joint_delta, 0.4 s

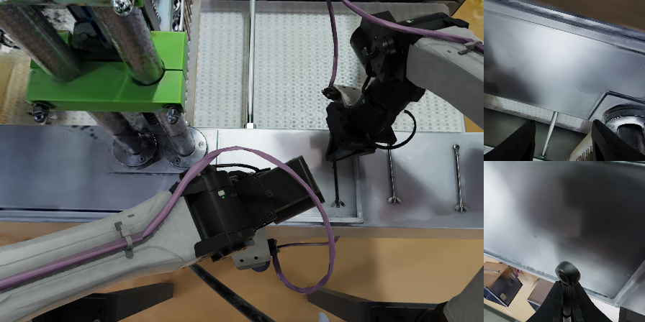R joints 17 116 79 -68 -24 6, 275 -152 62, -34 32 -88, 5 -93 -36, 5. L joints -64 101 70 -45 -16 104, 202 -8 100, 35 -9 -93, -21 96 -17, 40. Camera 89 -4 696, 26 1 -97, 3 -100 0

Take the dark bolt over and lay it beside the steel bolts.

R399494486451584424495 L502486511491494498500
